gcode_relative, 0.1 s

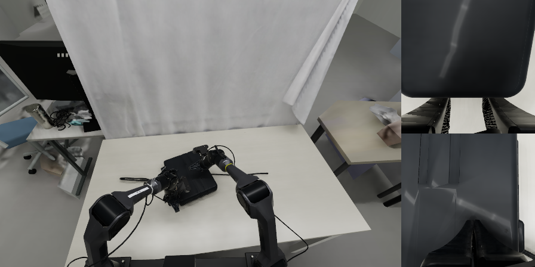R 446 -58 77, 29 31 -91, 40 -90 -18, 0. L 279 76 40, -1 0 -100, -93 -37 1, 31. Camera -62 -34 939, 65 -3 -76, -3 -100 1

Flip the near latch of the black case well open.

T1 G91 G1 X0.0 Y0.0 Z0.0 A0.3 B0.0 C-0.1 S0.0
T2 G91 G1 X0.2 Y-0.7 Z-0.1 A-0.2 B0.0 C0.0 S43.6
